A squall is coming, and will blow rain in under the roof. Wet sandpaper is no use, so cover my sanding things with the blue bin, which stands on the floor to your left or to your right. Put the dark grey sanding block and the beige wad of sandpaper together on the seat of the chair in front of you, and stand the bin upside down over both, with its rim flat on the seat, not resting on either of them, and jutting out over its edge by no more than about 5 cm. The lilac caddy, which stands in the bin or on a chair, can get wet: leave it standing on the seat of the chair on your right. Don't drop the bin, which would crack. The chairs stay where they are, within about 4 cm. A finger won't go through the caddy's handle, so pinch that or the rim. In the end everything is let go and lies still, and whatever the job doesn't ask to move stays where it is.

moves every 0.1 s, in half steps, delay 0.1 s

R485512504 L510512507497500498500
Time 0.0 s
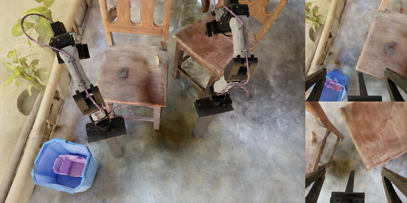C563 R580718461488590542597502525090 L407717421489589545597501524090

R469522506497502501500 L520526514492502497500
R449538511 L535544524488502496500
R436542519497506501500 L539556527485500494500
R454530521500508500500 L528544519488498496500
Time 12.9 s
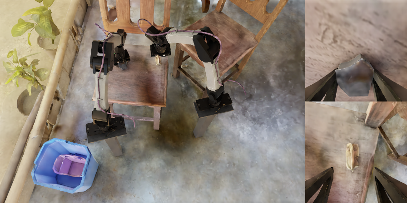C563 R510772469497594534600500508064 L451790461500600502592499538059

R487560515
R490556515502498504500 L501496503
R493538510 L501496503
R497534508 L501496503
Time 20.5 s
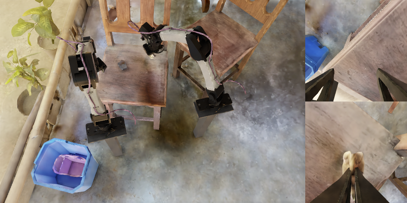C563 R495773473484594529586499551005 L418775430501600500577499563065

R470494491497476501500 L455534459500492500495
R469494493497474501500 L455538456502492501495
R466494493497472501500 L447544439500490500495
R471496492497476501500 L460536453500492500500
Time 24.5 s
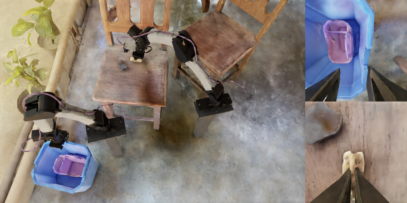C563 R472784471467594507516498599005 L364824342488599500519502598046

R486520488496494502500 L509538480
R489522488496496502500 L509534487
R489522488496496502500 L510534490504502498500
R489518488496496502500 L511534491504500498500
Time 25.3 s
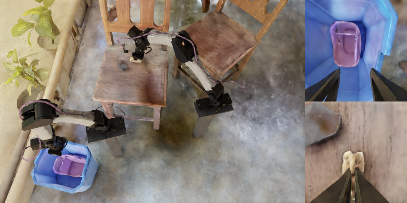C563 R471786471466594508515497599005 L362828334485599500515503599046

R492518487496496502500 L519530501505500496500
R490516486494496501500 L521528505505502496500
R489512488496496502500 L521526508505502496500
R489510488496496502500 L523526509505502496500
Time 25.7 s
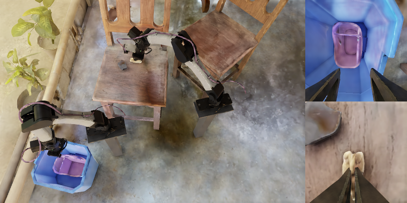C563 R471787471467594507515498599005 L361828333484599500514503599046

R490506490 L523526509506502495500
R492502494 L525526510506502495500
R494498498 L525522510505502493500
R496500499 L517514507
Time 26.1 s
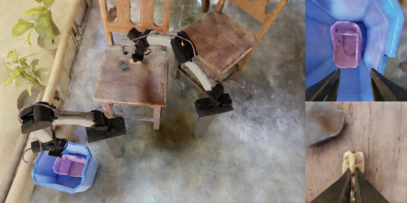C563 R470789470466594505514499599005 L362831333485599501515501599046

L508506503
hold
hold
hold
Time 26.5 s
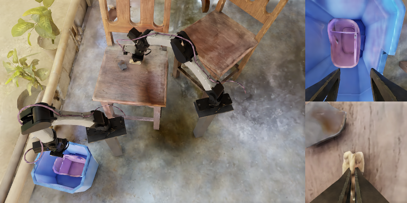C563 R470789470466594505514499599005 L363832334486599502516500599046

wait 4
R500500500500500500540 L500516500
R500498500500500500540 L498532499
R502498501500500500528 L494552498
R502494504500500500506 L485560494501502503500
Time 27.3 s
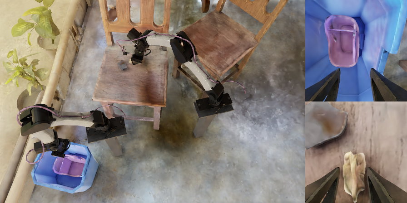C563 R470789469466594504513500599045 L365835335489599503516499599046

R502492504 L475566490498502506500
R502494504 L472572491499502509500
R504496501 L474572492497502508500
R506498502 L477572494497502508500
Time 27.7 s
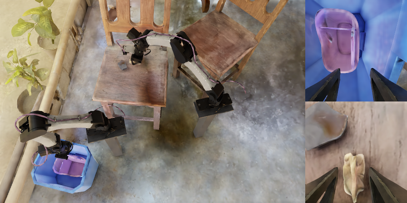C563 R469789469465594505513500599049 L366848334490599504516498599046

R504498501 L476562493497500508500
R504498501 L476556493497500508500
R504498501 L477544494497500508500
R503500499 L480538494497500508500
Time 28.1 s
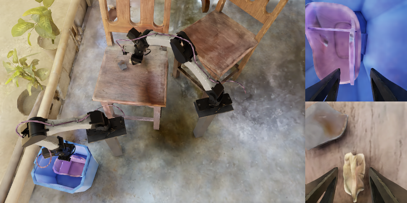C563 R469789469465594505513500599049 L365859334490599504516498599046

L483526496498500506500
L485520497
L483510496499500504460
L485504497499500504460
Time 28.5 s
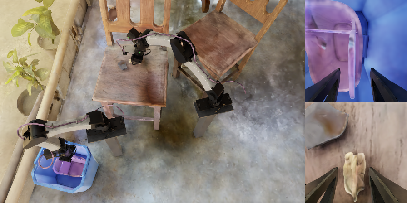C563 R469789469466594504513500599049 L365864334488599503516499599035

L488500496499500504475
L490500498499500504493
L490500498499500504493
L491500499499500504493
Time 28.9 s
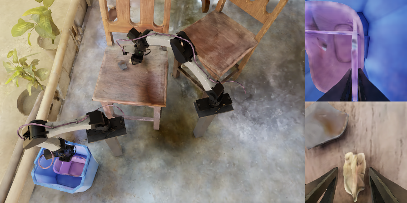C563 R469789469466594504513500599049 L364864334488599503516499599007

L490496498
L490490498
L490480498
L490472498
L487466498
L483460496
L476456493
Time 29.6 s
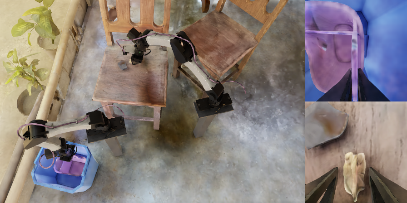C563 R469789469466594504513500599049 L366864335488599504516498599007

L469456488497500505493
L468456487495500507493
L469456488495500507493
L475462490497500505493
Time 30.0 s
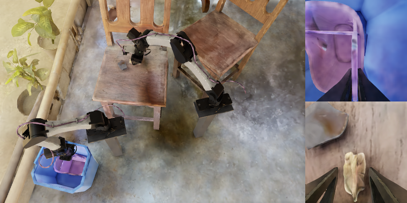C563 R469789469466594504513500599049 L366861335488599504516498599007

L477468491
L479474492
L479476492
L477476491
